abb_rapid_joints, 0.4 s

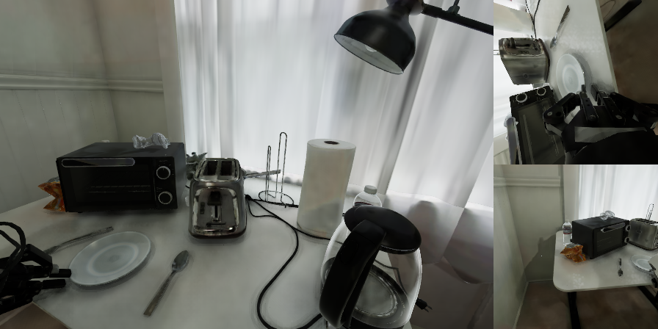R joints 13 31 41 -151 -101 106 80, 328 208 23, 72 -36 -59, -53 25 -81, 16. Camera 152 -275 416, 89 31 -34, 34 -94 2
MoveAbsJ [12.7,31.1,41.1,-151.1,-100.9,105.9,80.3], vmax, fine, tool0;
g_MoveTo 15.9;

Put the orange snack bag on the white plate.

MoveAbsJ [10.3,18.0,52.8,-146.7,-84.3,112.2,63.9], vmax, fine, tool0;
g_MoveTo 44.3;
